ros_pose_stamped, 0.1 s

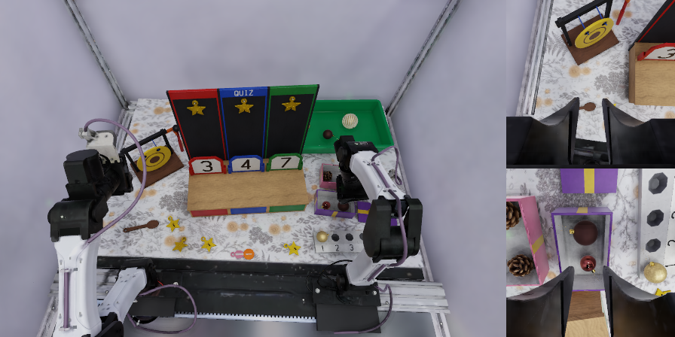R 285 -313 104, -5 -37 -93, -100 9 2, 36. L 226 338 304, 81 12 -58, 14 -99 -1, 28. Camera -148 -20 999, 51 1 -86, 4 -100 1
right_pose: {position: {x: 0.2847, y: -0.3125, z: 0.1043}, orientation: {x: 0.665, y: -0.722, z: 0.120, w: 0.147}}
right_gripper: {position: 0.0356}
left_pose: {position: {x: 0.2258, y: 0.3383, z: 0.3036}, orientation: {x: -0.886, y: -0.062, z: -0.459, w: 0.035}}
left_gripper: {position: 0.0283}

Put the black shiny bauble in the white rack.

right_pose: {position: {x: 0.2926, y: -0.3084, z: 0.0920}, orientation: {x: 0.663, y: -0.724, z: 0.127, w: 0.141}}
right_gripper: {position: 0.0364}
left_pose: {position: {x: 0.2261, y: 0.3385, z: 0.3036}, orientation: {x: -0.885, y: -0.062, z: -0.459, w: 0.035}}
left_gripper: {position: 0.0284}
